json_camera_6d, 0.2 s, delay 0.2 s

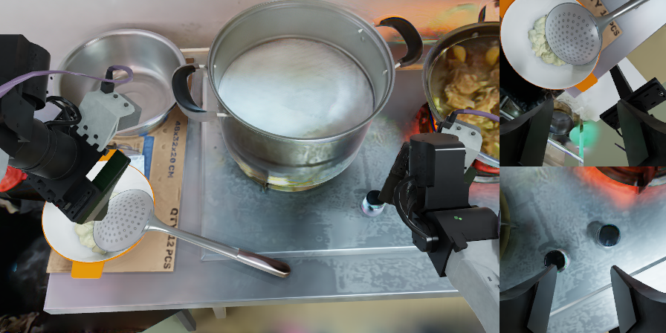R 277 41 750, 30 -28 91, 91 38 -18, 59. L -230 39 622, 23 25 94, 74 58 -34, 71. Camera 803, -1 -49 -87
{"right": {"position": [0.277, 0.041, 0.750], "rotation": [0.299, -0.880, -0.369, 0.906, 0.383, -0.179], "gripper": 0.059}, "left": {"position": [-0.230, 0.039, 0.622], "rotation": [0.627, -0.778, 0.048, 0.743, 0.578, -0.337], "gripper": 0.071}}

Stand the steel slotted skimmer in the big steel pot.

{"right": {"position": [0.325, 0.044, 0.691], "rotation": [-0.021, -0.982, -0.189, 1.000, -0.021, 0.000], "gripper": 0.060}, "left": {"position": [-0.155, 0.070, 0.652], "rotation": [0.920, -0.387, -0.064, 0.315, 0.826, -0.468], "gripper": 0.060}}
